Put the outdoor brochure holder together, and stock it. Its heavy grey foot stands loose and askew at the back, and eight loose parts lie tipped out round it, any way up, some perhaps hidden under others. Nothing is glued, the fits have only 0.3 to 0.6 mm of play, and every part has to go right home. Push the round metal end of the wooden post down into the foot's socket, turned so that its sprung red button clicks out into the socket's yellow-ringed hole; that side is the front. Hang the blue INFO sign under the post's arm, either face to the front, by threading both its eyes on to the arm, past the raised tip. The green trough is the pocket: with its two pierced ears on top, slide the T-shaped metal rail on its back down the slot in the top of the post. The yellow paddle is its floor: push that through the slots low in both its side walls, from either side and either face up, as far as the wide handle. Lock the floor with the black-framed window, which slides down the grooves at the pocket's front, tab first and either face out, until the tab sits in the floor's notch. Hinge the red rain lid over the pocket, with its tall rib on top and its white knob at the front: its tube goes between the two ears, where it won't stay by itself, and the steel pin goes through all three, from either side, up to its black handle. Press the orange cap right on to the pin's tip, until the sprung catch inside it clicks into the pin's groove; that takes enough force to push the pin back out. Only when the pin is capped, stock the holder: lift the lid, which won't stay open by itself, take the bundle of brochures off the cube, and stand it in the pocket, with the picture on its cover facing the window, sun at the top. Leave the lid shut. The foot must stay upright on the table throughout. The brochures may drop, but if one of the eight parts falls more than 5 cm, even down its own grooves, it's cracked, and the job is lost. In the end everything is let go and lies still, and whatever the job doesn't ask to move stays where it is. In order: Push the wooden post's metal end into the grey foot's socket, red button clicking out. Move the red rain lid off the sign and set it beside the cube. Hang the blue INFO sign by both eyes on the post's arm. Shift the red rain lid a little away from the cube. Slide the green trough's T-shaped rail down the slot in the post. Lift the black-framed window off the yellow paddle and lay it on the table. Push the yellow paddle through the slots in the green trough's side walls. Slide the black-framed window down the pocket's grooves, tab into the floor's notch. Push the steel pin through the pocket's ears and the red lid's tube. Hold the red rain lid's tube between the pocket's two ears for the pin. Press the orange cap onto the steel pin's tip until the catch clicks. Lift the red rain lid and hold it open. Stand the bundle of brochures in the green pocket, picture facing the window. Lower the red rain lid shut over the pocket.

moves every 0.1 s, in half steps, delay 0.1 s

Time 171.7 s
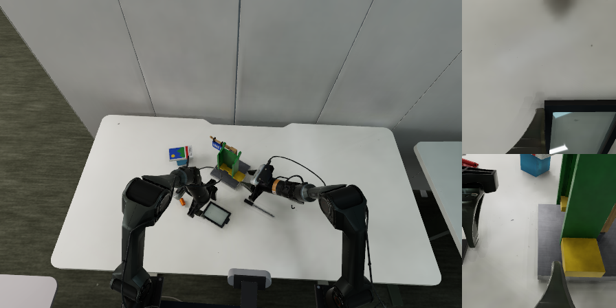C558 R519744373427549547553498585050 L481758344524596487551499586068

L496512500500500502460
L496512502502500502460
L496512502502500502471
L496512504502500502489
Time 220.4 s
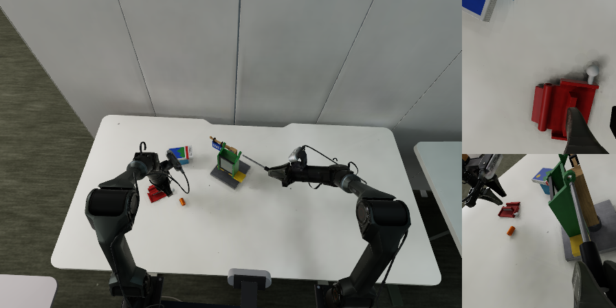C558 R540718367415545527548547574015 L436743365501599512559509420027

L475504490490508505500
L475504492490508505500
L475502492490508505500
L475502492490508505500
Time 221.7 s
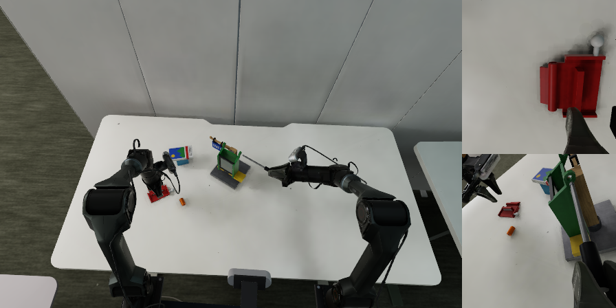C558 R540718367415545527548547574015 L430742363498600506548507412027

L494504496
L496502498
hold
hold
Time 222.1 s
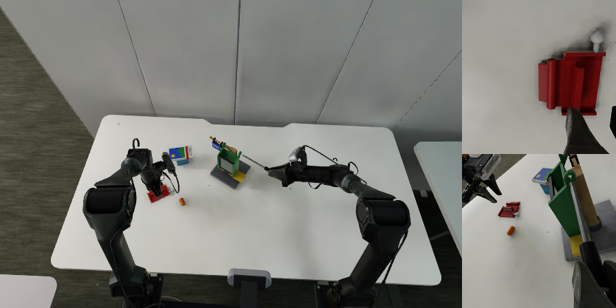C558 R540718367415545527548547574015 L429743363498600504548505412027

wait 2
L500530500
L498560502
L498556502
L498554502
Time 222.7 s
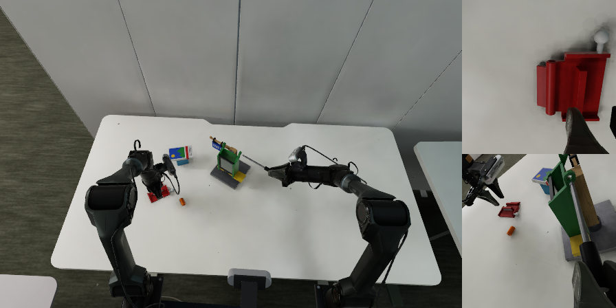C558 R540718367415545527548547574015 L429746362498600502548503412027

L498550502
L500546500
L500540498
L500524498
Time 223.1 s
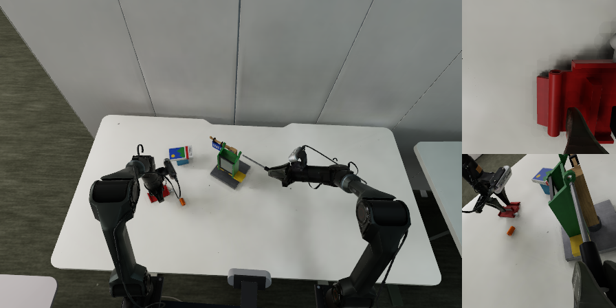C558 R540718367415545527548547574015 L428756363498600502548503412027

L500514500
L500506498
L500504498
L500504498502500500472
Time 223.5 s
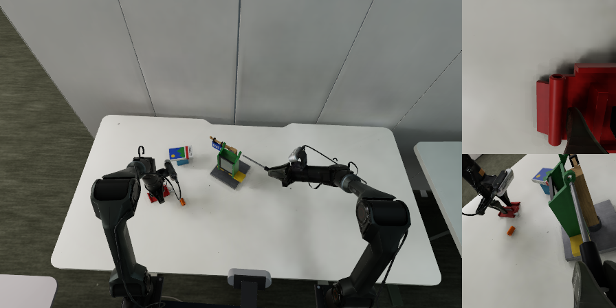C558 R540718367415545527548547574015 L428757363498600503548503412027

L500504498502500500472
L500502498500500500487
L500502498500500500494
L500502498500500500494
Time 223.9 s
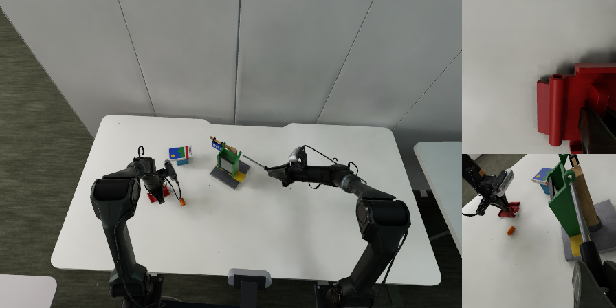C558 R540718367415545527548547574015 L428758363498600503548504412007

L500502498500500500494
L500470498
L500436496
L500442498
L500458500
L500476506
L500482506
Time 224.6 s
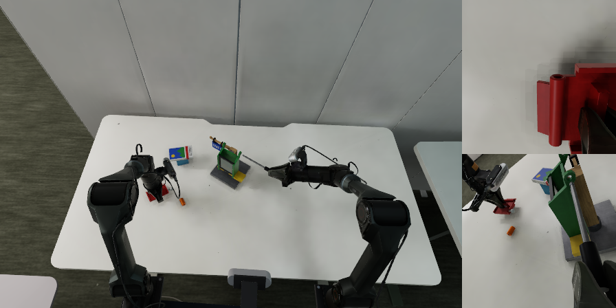C558 R540718367415545527548547574015 L428752362498600503548503413007

L501482508
L501482510
L501486508
L500492504
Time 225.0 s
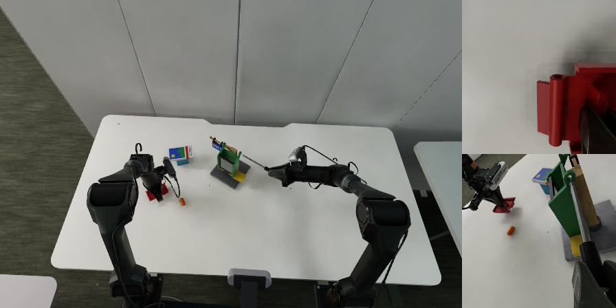C558 R540718367415545527548547574015 L428751362498600503548504413007

hold
hold
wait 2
R500498500 L517488517504506500494
R500496500498498500490 L532478534508514499494
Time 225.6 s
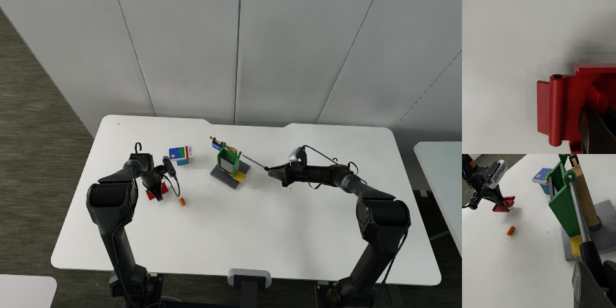C558 R540718367415545527548547574015 L428750363498600504548504413007

R500496500 L547464547512522499494
R500496500 L557458550514526499494
R500496500 L561456550514528499494
R500494502 L544470535508520497494
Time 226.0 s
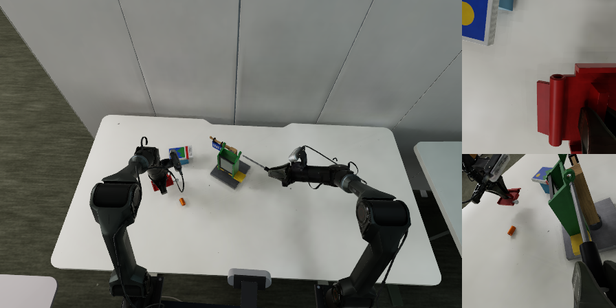C558 R540718366415545526548549573015 L435744371498599511538510408007

R500494502 L548468529508520497494
L554462531510522497494
L566456536512528497494
L550466525508520497494
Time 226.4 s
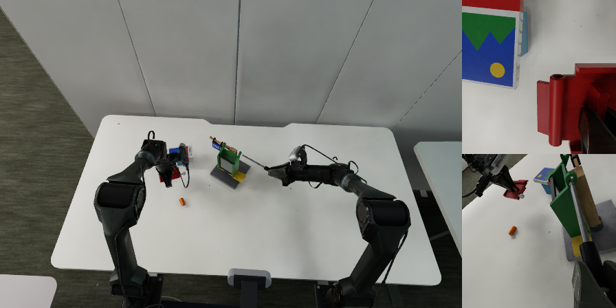C558 R540717367414545526547548574015 L441739376500599515527515405007

L551464521508520497494
L557460520510524499494
L566452526512528499494
L572446524512530499494
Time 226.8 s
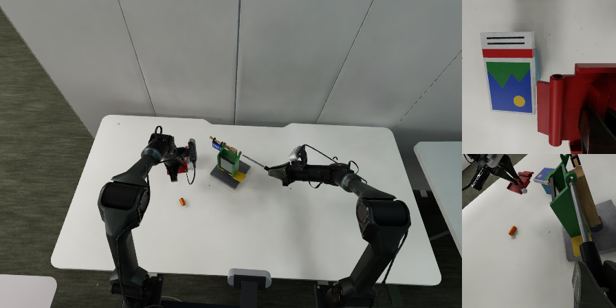C558 R540717367414545526547548574015 L451732381503598520512520403007

L574446521512532499494
L571450518512530499494
L573450511512532499494
L575450509512532499494
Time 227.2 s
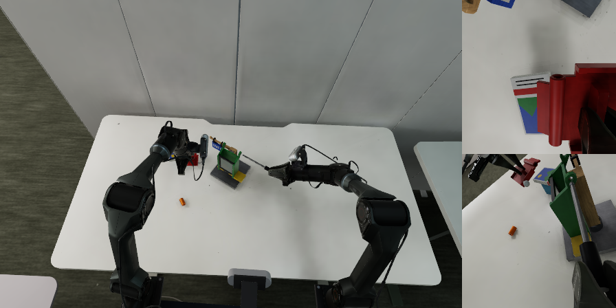C558 R540717367414545526547548574015 L462724385506596526494527404007

L573452507510530499494
L576454503510532499494
L580456501510532499494
L576464497508530499494
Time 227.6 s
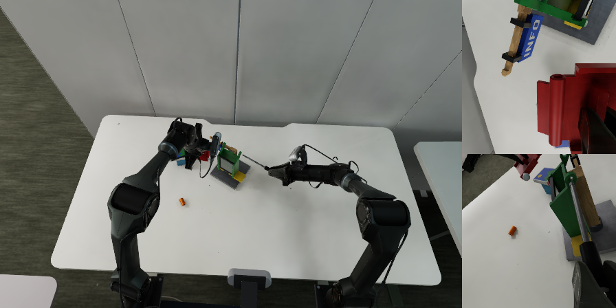C558 R540717367414545526547548574015 L474715387511594531477533408007

L580474495508530501494
L578486493506528502494
L574496493504526502494
L560502494502522502494
